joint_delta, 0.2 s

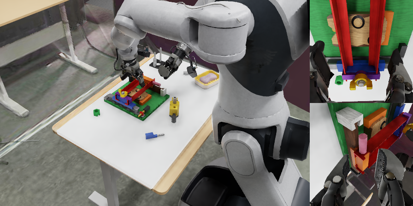R joints 11 -59 -72 -88 -109 30 -3, 390 -133 95, 22 72 -66, 1 68 74, 39. L joints -4 -95 48 -49 1 -36 -30, 467 -2 109, -1 -17 -99, -100 3 0, 86. Camera -219 846 883, 43 -64 -64, -83 -56 0

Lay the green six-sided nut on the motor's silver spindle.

R502502499502499502497505 L498501500499502500501501
